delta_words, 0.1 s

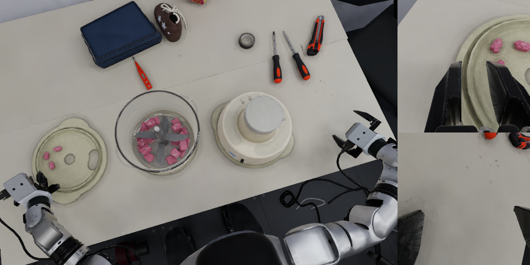R 425 773 219, -33 61 72, 51 -53 68, 84. L -450 776 72, -49 55 68, 81 0 59, 22. Camera 831, 0 97 25, 100 0 0

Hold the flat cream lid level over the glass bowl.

L right 0 tipaway 0 close 1
